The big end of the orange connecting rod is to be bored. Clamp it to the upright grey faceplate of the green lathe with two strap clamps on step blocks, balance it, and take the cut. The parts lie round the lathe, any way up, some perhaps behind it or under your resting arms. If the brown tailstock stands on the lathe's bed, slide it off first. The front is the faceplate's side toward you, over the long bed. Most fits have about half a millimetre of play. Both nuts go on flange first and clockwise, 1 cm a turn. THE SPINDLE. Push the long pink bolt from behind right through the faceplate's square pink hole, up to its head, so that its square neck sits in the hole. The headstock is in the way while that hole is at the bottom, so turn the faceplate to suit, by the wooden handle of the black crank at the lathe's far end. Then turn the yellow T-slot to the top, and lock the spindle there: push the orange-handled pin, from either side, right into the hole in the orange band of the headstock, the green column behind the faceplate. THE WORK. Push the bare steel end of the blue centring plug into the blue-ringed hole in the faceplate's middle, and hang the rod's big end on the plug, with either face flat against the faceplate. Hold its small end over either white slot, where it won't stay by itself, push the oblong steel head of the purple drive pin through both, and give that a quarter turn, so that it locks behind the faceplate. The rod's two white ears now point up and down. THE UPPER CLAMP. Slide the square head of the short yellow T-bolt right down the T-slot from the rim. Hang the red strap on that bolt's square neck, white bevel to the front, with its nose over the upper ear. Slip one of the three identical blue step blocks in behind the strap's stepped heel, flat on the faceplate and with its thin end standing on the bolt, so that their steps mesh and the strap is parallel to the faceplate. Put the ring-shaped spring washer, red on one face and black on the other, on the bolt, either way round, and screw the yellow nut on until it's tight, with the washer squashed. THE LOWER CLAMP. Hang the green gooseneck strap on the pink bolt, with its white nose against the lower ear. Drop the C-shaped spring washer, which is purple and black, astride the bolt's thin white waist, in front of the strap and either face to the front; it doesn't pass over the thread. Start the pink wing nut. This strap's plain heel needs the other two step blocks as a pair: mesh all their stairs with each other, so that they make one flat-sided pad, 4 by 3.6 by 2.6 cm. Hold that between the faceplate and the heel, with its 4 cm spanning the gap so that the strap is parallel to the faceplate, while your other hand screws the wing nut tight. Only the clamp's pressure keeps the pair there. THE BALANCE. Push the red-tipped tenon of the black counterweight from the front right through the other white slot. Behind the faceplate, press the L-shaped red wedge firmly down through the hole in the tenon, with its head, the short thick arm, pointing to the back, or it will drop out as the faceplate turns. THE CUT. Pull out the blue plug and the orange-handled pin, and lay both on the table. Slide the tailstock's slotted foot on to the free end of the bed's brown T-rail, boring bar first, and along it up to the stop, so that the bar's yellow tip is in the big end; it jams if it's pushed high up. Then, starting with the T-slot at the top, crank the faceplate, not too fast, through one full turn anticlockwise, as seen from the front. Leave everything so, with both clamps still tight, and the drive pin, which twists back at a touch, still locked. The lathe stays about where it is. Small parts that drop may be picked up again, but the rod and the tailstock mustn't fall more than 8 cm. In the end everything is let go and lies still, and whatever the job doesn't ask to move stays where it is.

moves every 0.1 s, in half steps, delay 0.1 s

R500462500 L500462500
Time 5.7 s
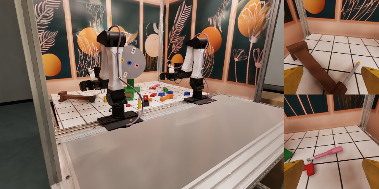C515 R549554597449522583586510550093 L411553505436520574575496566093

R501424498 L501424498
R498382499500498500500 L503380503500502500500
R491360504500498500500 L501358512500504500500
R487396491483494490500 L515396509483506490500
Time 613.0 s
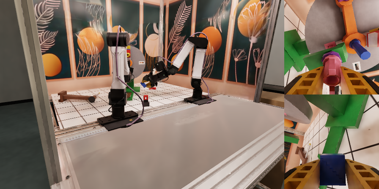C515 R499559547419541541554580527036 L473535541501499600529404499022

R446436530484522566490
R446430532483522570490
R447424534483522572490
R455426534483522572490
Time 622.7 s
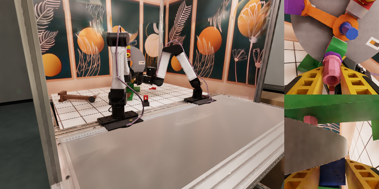C515 R475546558417490555488599499036 L473536541499500600591458501022

L505500503501500560490
L505500503501500560490
L504500501501500562490
L504500501501500562490
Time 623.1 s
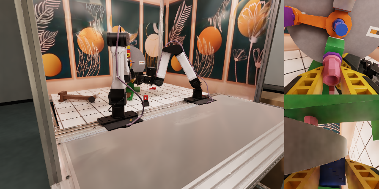C515 R475546558417490555488599499036 L473536541499500600598483501022

L504502501501500562490
L504502501501500560490
L504502501501500560490
L504502501500500558490
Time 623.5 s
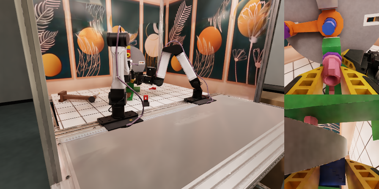C515 R475546558417490555488599499036 L473536541499500600599510501022

L504502501501500543490
L504502501501500527490
L504502501502502514490
L504502501502502508490
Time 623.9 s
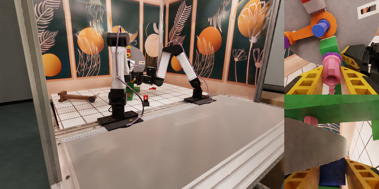C515 R475546558417490555488599499036 L473536541499500600596529501022

L504502501
L504502501
L504502501
L504502501
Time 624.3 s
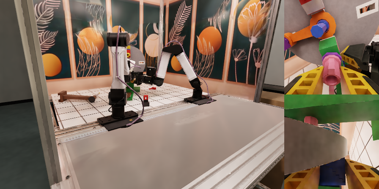C515 R475546558417490555488599499036 L473536541499499600595532501022

hold
hold
L500502500499500511490
L500502500500498523490
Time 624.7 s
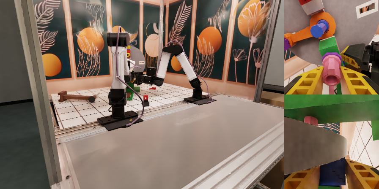C515 R475546558417490555488599499036 L473536541499499600595532501022

L500502502500498531490
L500504502499498537490
L500502502500498539490
L500504502498498542490
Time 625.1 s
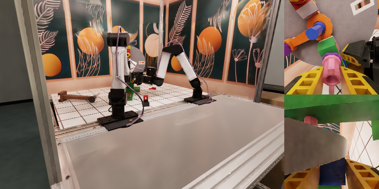C515 R475546558417490555488599499036 L473536541499499600589545501022

L500504502498498542490
L499504502498498542490
L499504502498498542490
L500504502498498542490
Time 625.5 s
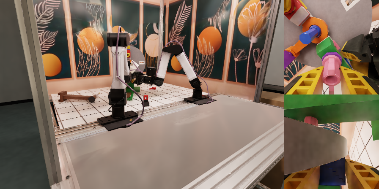C515 R475546558417490555488599499036 L473536541499498600578562502022

L500504502498500542490
L500504502498498540490
L500504502498498540490
L502504501498498542490
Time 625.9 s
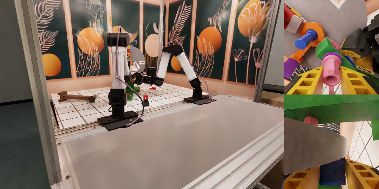C515 R475546558417490555488599499036 L473536541499498600564577502022

L499506502498498542490
L499506502498498542490
L500506502498498540490
L500508502496498540490
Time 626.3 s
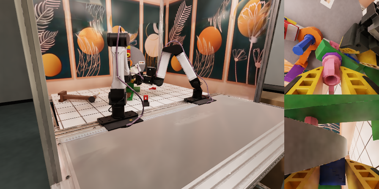C515 R475546558417490555488599499036 L474535541499497600548588503022

L500508502497500530490
L500508500497500519490
L500508500496500509490
L502508500
